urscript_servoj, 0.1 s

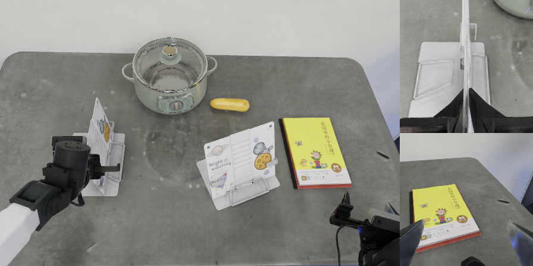R joints -47 25 19 -13 -29 -10, 227 -418 189, 91 -27 -31, -28 -96 2, 88. L joints -18 68 46 -23 -15 -14, 335 241 153, 70 4 -72, 4 -100 -1, 3. Camera -8 5 847, 53 -5 -85, 0 -100 5
servoj([-0.8161, 0.4430, 0.3393, -0.2210, -0.5141, -0.1761]) # right
rq_move(1) # right
servoj([-0.3174, 1.1896, 0.7952, -0.4035, -0.2665, -0.2408]) # left
rq_move(246) # left

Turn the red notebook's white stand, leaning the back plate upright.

servoj([-0.8175, 0.4438, 0.3373, -0.2308, -0.5218, -0.1588]) # right
servoj([-0.3102, 1.1777, 0.8073, -0.4191, -0.2252, -0.2469]) # left
rq_move(255) # left
